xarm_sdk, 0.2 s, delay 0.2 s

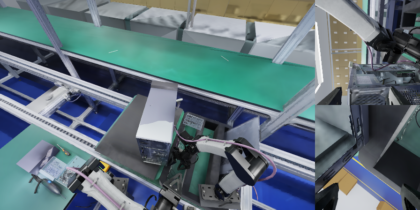R 114 -60 59, -41 55 -73, -11 -82 -56, 69. L -6 -46 325, 86 -49 -12, -14 0 -99, 52. Camera -117 29 890, 64 4 -77, 7 -100 1
right.set_servo_cartesian([114.1, -59.8, 59.1, -142.3, 23.5, 9.4])
right.set_gripper_position(658)
left.set_servo_cartesian([-6.2, -46.2, 324.6, -97.0, -3.7, -119.2])
left.set_gripper_position(489)

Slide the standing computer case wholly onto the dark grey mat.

right.set_servo_cartesian([130.9, -35.7, 70.5, -136.9, 19.6, 14.0])
right.set_gripper_position(662)
left.set_servo_cartesian([-6.2, -46.3, 324.4, -97.1, -3.6, -119.3])
left.set_gripper_position(496)
